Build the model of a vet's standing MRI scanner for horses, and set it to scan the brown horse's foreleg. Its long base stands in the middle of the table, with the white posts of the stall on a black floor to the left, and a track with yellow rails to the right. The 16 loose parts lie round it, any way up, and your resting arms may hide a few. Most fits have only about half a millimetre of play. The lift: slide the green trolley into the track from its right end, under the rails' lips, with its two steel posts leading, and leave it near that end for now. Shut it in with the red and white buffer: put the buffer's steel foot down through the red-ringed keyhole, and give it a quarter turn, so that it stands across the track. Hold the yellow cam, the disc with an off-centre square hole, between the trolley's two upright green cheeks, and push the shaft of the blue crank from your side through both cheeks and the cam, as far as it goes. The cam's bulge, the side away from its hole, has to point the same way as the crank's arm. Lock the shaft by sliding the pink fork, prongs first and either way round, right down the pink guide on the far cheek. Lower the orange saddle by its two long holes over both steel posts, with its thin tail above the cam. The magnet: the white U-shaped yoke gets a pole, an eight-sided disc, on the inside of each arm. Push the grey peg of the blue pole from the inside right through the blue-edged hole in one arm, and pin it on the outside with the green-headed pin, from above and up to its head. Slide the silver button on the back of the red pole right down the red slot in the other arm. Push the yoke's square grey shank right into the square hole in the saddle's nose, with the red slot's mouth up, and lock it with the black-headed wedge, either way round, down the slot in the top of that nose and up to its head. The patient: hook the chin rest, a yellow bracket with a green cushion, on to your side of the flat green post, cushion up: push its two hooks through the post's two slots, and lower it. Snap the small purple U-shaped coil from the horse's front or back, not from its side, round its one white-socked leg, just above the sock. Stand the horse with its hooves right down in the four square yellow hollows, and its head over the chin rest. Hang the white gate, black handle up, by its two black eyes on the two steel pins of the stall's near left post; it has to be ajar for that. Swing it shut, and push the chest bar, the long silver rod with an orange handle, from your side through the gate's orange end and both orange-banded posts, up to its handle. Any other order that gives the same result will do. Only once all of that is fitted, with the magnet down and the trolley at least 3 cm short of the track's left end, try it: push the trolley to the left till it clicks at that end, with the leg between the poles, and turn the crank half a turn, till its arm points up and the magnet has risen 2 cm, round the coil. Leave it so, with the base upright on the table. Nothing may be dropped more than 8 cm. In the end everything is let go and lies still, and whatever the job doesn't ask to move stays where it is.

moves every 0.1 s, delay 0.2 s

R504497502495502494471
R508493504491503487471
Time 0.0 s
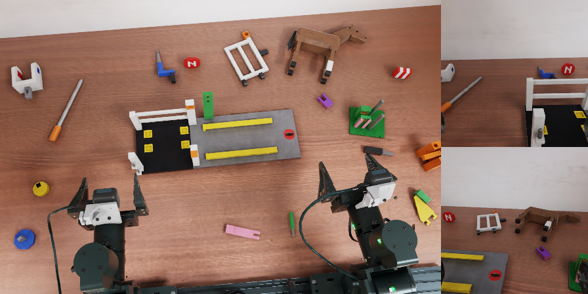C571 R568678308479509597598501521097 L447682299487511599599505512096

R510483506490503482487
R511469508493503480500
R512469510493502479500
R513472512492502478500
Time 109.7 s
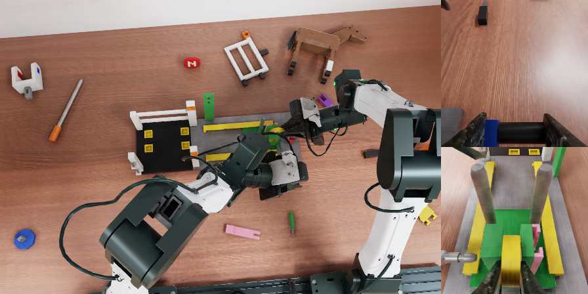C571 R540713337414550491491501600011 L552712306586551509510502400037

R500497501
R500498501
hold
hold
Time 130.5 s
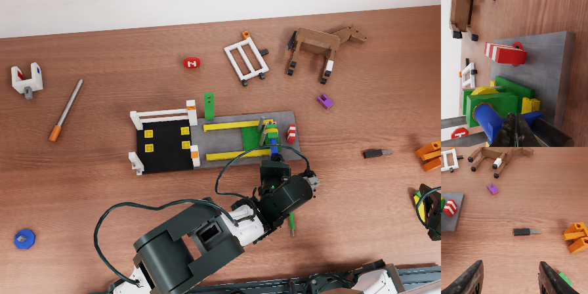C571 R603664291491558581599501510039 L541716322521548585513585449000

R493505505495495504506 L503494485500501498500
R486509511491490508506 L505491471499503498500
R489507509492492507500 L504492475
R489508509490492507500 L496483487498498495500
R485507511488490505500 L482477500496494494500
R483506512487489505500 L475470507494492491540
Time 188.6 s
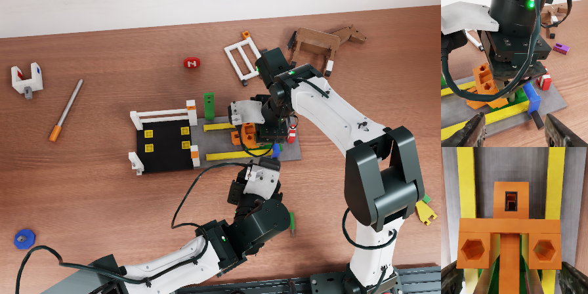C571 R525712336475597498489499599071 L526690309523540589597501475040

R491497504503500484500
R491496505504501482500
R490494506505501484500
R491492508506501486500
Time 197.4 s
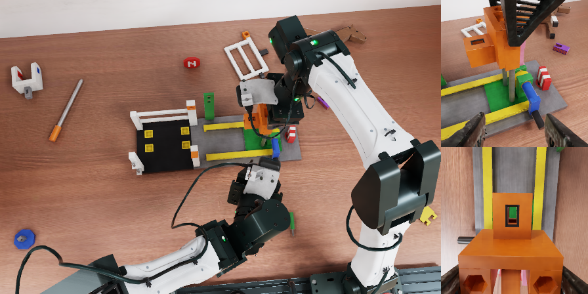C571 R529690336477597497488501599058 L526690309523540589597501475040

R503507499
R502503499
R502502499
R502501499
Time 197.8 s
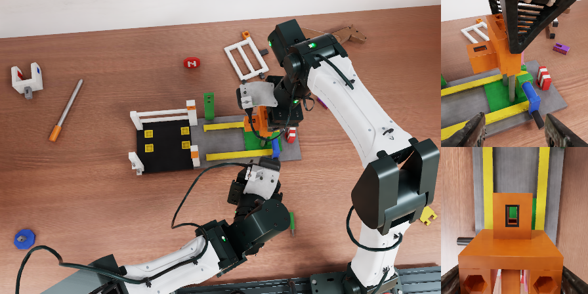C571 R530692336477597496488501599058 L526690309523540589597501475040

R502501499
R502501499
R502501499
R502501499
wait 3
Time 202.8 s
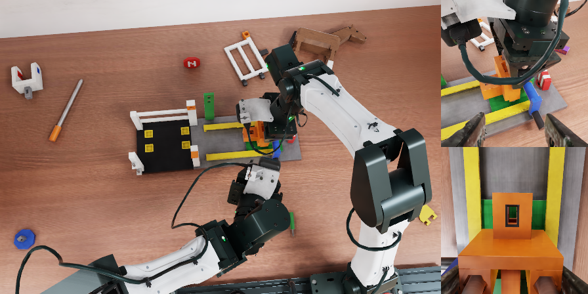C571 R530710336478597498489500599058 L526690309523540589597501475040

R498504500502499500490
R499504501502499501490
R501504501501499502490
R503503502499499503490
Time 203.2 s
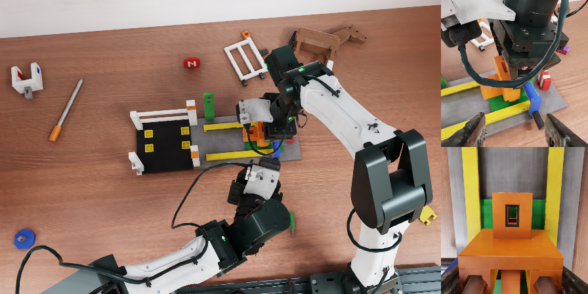C571 R530710336478597499490499599058 L526690309523540589597501475040

R501504499498499501490
R499504497497498499490
R499504498498499499490
R498504500
R499504500
R499504500
R500504500
R500504500
R500504500
R500503500
R500503500
R500503500
hold
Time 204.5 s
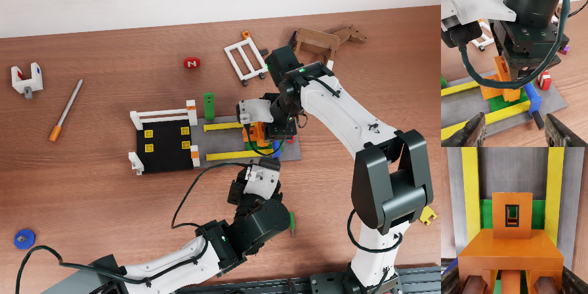C571 R530710336478597499489499599058 L526690309523540589597501475040

hold
hold
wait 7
R500498501500499500514
R500499501500500500512
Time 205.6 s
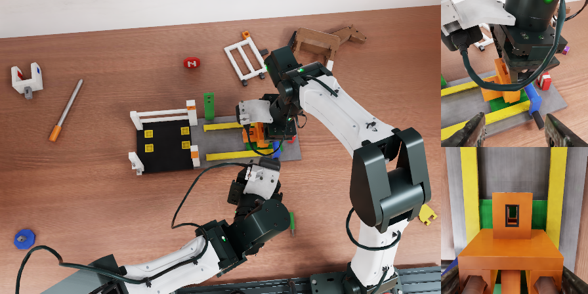C571 R530711336478598498489500599058 L526690309523540589597501475040

R499499501500500500508
R497499505
R497499505
R497499504
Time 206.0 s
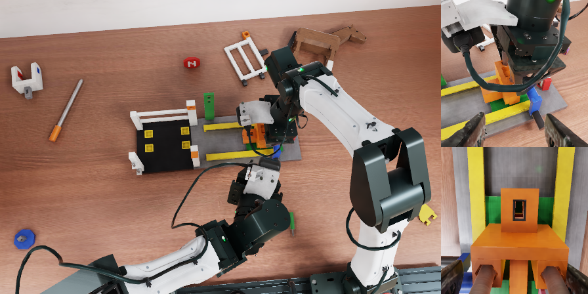C571 R531711335479598496489502599069 L526690309523540589597501475040

R498500502
R498501501
hold
hold
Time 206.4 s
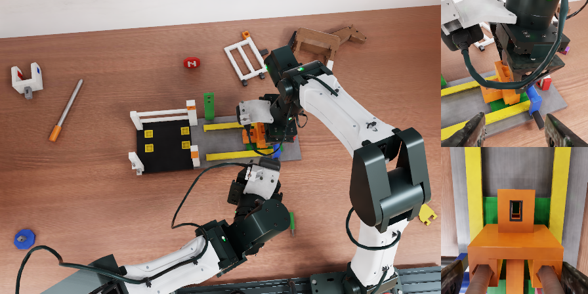C571 R531711336479598497489501599069 L526690309523540589597501475040

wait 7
R503489500
R508478501500501500500
R509472501 L490498512498498501540
R509471501 L481497524497496501540
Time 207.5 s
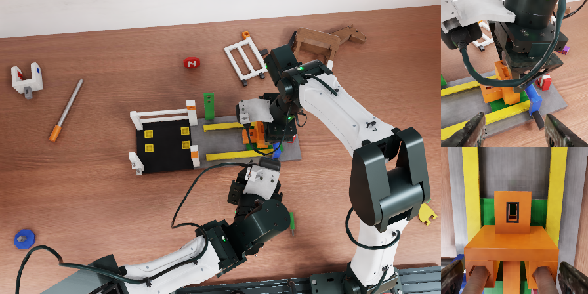C571 R531710336479598497489501599069 L526690309523540589597501475040

R510470502 L476494533496494500527
R508475501 L485489525498497499509
R515475506505504504500 L486485524498498498500
R523472509506507507500 L482484526497497498500
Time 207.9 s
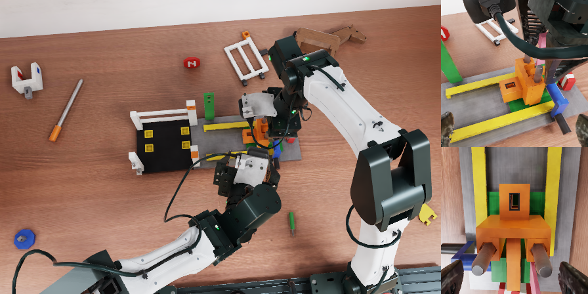C571 R532704337480598495490503599069 L519692314516545588598503481086

R531467511507510508500 L475481532497496497500
R534467508507511509500 L474478532498496496500
R533470504506510509500 L473479530498497496500
R534473500505510509500 L473480529498497497500
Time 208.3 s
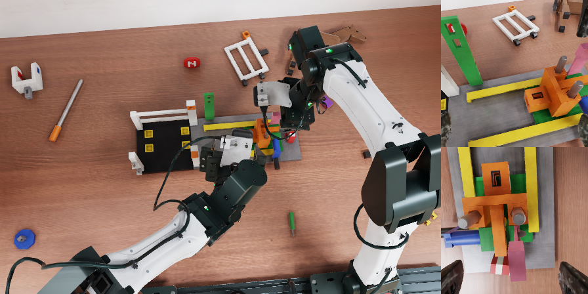C571 R540698341474597501499499600069 L510692323509551586599502488087

R535476493504510509500 L472481528499497497500
R536477487503509509500 L471481528499497497500
R536478483503509509500 L470482528499498497500
R534479479502509510500 L470484528499498497500
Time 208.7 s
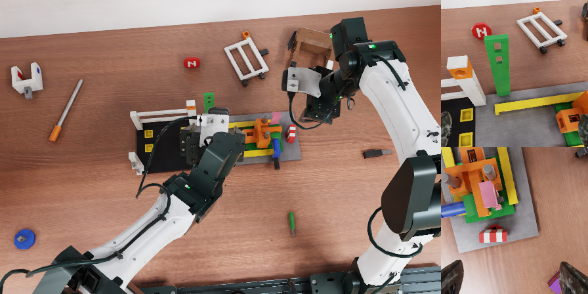C571 R552691344466594510513494599069 L499690331503555584600500496087

R532482474502508510500 L471487528499499498500
R531483471501508510500 L471490528499499498500
R528484467501508511500 L470496528499499499500
R526485465502508511500 L469499527498500499500
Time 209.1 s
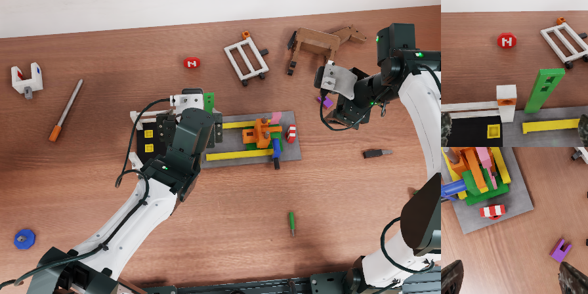C571 R565686341459590517527494596069 L486687340499556583600497503087

R524487462502508512500 L469499527498500500500
R520487461503508512500 L469497527500500500500
R517489461503508512500 L468499526500500500500
R513489461503508512500 L467500525
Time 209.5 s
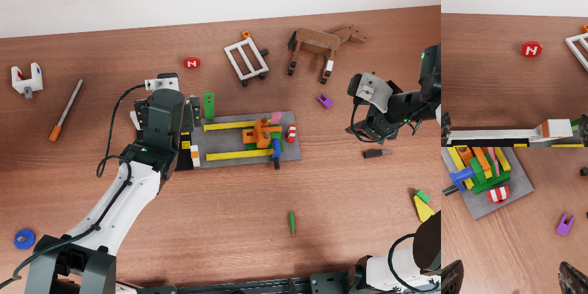C571 R576682333453585524539496592069 L474688347496559581600496508087

R510491462504508512500 L466498526501501499500
R507492464505508511500 L465498525502501499500
R504492464506508511500 L465498525502501500500
R501493466506509511500 L465501523
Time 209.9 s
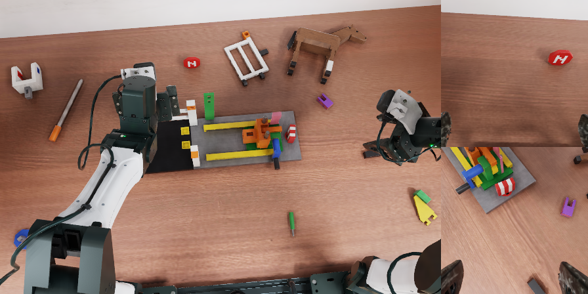C571 R584679323447578533551498586069 L461690354492560580599496513087

R499494467507509511500 L465501522503502501500
R498495469507509511500 L464502521503501501500
R497495471507509510500 L463503520503501501500
R495496474508509510500 L462503519503502501500
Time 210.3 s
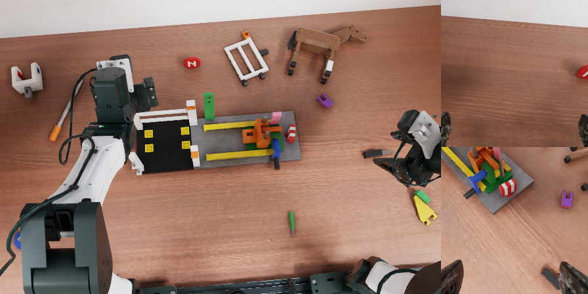C571 R588676312444569545563500578069 L446693360490560580599496516087

R494496475508509509500 L461503517503502501500
R493497477509510509500 L461503515503502501500
R492498479509510508500 L461504514503502501500
R492498480509510508500 L460504514503502502500
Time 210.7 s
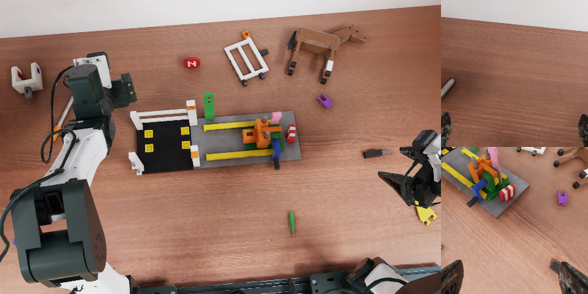C571 R590675306445562555571500570069 L434696363487559580598496518087

R491498482509510508500 L460505512503502502500
R492499484510510507500 L459505509503502502500
R492500486510511507500 L459505508503502502500
R492500490508507505500 L459505506504502502500
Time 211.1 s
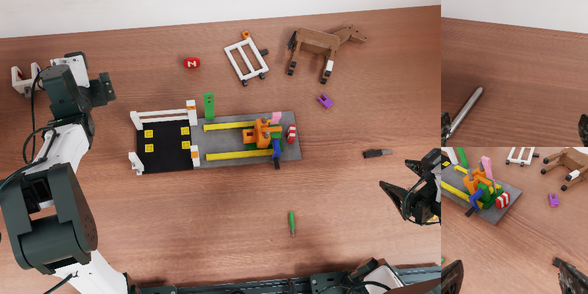C571 R590674300449554567580500560069 L420700365485558580598496521087

R491500494505503504500 L459506505504502503500
R492501497503501503500 L459507503503502503500
R492503497 L459507501503502503500
R493503496 L459506500504502503500
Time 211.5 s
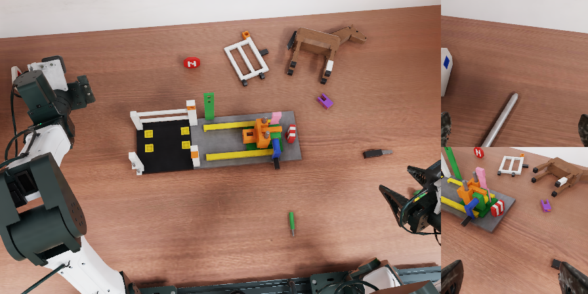C571 R590674298452547574584499555069 L406704365483556581597497523087

R493503496 L458507499504502503500
R495502497 L460508497503502503500
R497502498 L464507496503502503500
R498501499 L470504497503502503500
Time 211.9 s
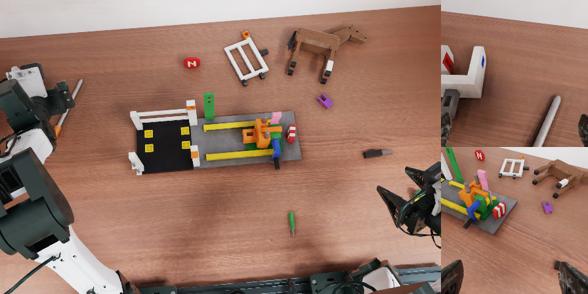C571 R589674297452546575584500554069 L392708363480554581597499525087

L475502499503502502500
L481500501503503502500
L484500500503503502500
L485500500503502502500
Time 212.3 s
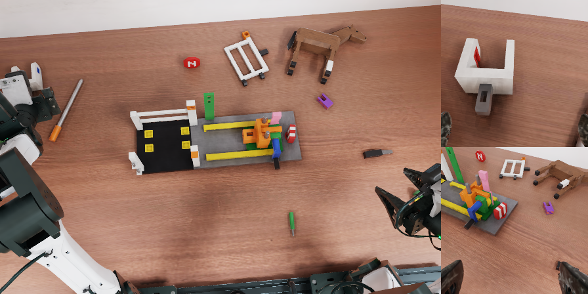C571 R588674297452545575584500554069 L383711361478553582596499527087

L486500500502502502500
L487500500502502502500
L487499500502502502500
L487499500502502502500
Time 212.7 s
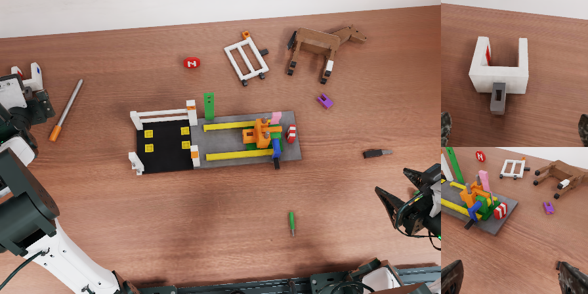C571 R588674297452545575584500554069 L379712360477552582596500527087

L487499500502502502500
L489499501502502502500
L492498502502502502500
L494497503502502501500
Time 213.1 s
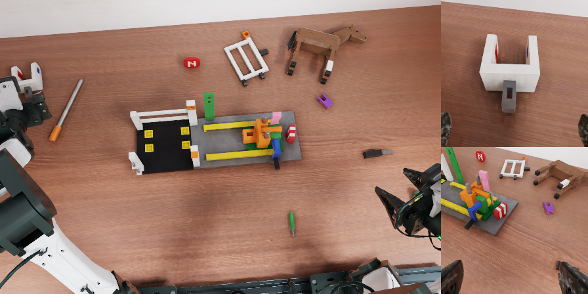C571 R588674297452545575584500554069 L377713358477552582596500527087

L494497503502502501500
L494497503502502501500
L494498502
L496498501
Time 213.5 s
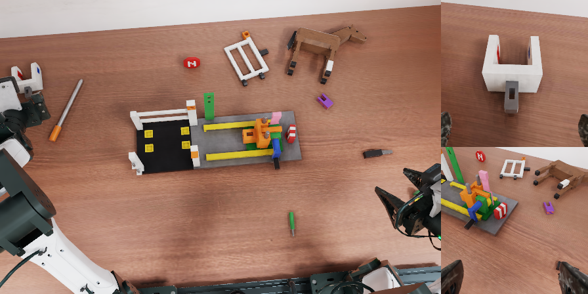C571 R588674297452545575584500554069 L376713359477552583596500526087

L498498501
L500498501
hold
hold
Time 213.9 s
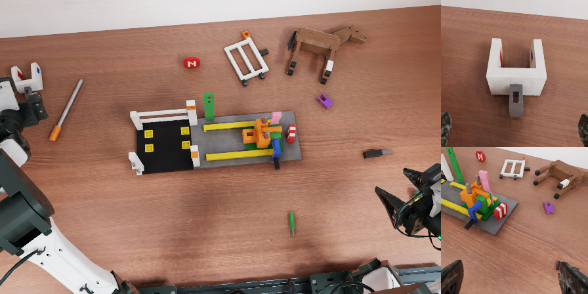C571 R588674297452545575584500554069 L375712359478551583597501525087

hold
L499506511
L499510521
L501511519
L501511517
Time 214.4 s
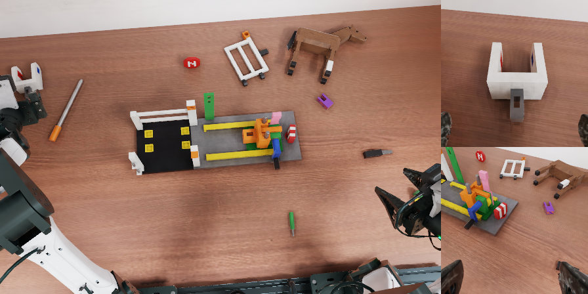C571 R588674297452545575584500554069 L374712361478550584597501525087

L502509519
L503507516
L504509513
L503510511498498498500
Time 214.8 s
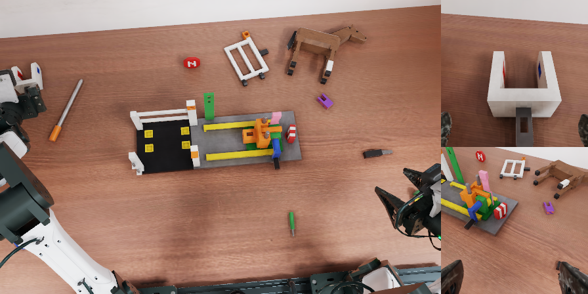C571 R588674297452545575584500554069 L371715366478548585597502524087

L503509511499498498500
L504509510499498498500
L504509509498498498500
L504507509499498498500
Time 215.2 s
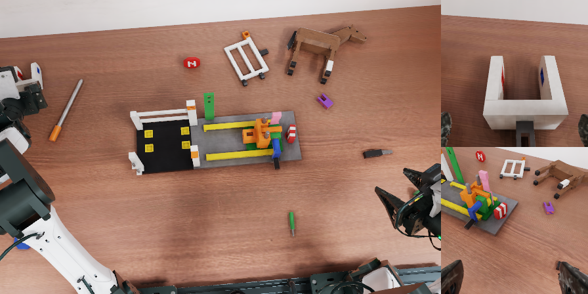C571 R588674297452545575584500554069 L371717369478548585597503524087

L504507510499498498500
L504508510498498497500
L505507508498498497500
L506505505499498498500
